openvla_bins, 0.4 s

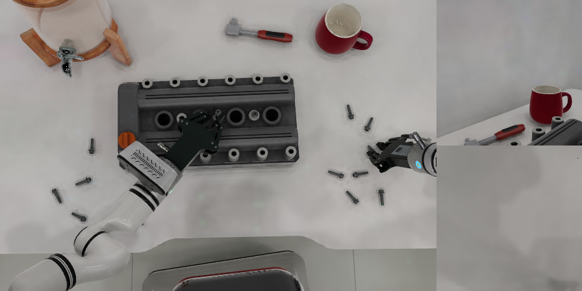R 335 12 965, -22 -7 97, -75 65 -13, 22. L -4 -57 889, 60 -70 38, 79 61 -11, 12. Camera 972, 0 -20 -98

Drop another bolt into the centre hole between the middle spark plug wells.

130 132 134 128 128 128 93 128 128 133 128 128 128 0
